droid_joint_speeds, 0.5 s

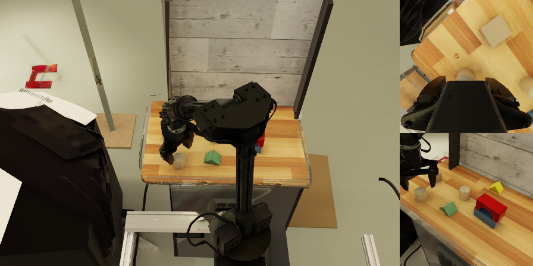R joints 33 5 37 3 46 -19, 222 137 50, 2 1 -100, 76 -65 1, 55. Camera -298 70 809, 60 2 -80, 2 -100 0

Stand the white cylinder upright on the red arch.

[0.00, 0.17, 0.05, 0.02, -0.19, 0.00, 0.76]
